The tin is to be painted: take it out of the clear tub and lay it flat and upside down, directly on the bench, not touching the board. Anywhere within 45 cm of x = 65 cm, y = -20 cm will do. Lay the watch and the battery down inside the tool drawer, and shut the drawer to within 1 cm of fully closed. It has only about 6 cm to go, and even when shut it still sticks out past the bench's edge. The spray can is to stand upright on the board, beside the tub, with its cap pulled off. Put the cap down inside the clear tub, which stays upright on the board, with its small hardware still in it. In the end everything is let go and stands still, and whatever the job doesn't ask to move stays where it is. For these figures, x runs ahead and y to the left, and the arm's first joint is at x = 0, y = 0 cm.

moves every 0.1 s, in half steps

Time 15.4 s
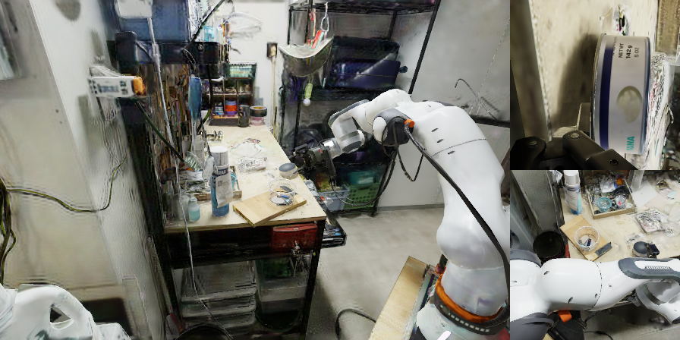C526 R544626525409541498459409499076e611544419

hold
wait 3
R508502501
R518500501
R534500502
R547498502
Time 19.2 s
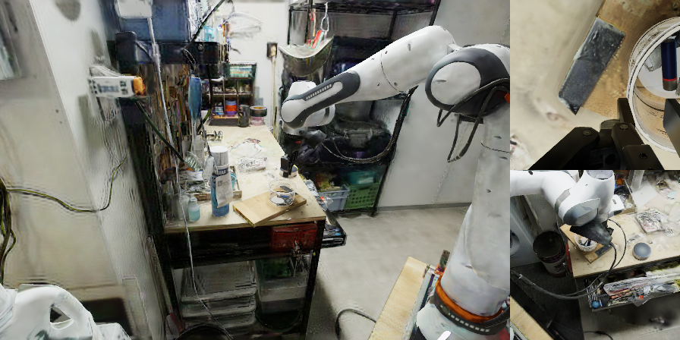C526 R532611468492600501452497413028e603509373

R482500456515488481500
R486498465515492484500
R489498476512494486500
R494496489510498490500
R495496494508498491500
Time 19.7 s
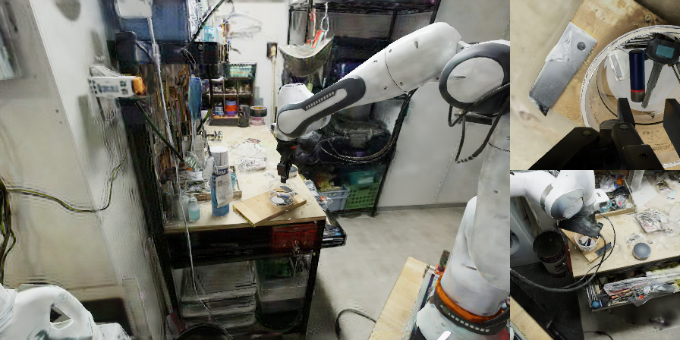C526 R529612460500600506458506409028e604508369

R495496496510500493500
R494496495510500493500
R492496493510500493500
R490496493508498491500
R491494494508498491500
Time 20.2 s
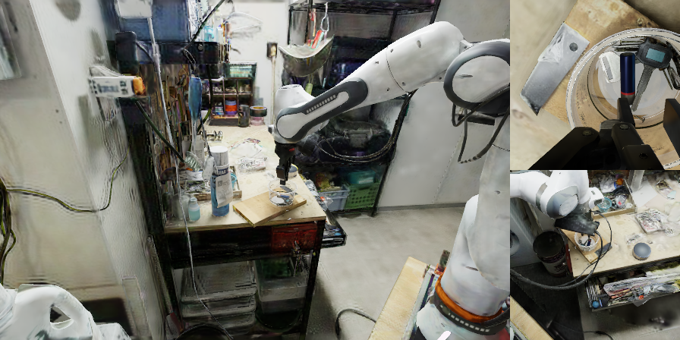C526 R528612457503600509462509408028e604507368

R493494500508500494500
R495494504506502495500
R500494507505504496500
R500494510505504496500
R500494510505504496500
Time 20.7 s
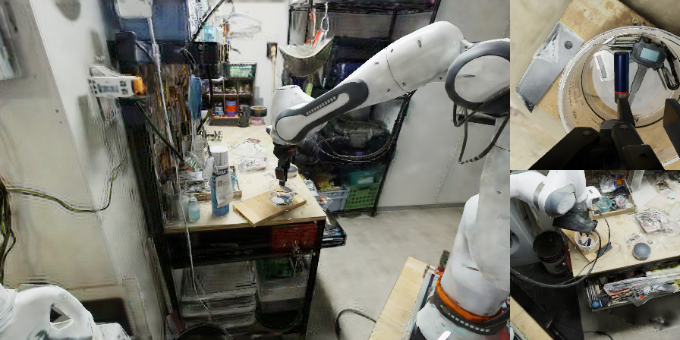C526 R528612456504599510463511408028e604507368

R500494510505504496500
R499494508505504496500
R499494508
R499496508
R499496508
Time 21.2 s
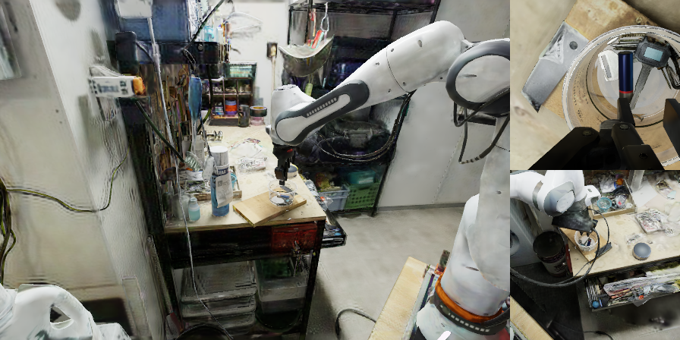C526 R528612456505599512462514409028e604507368

R500498507
R499500506
hold
hold
hold
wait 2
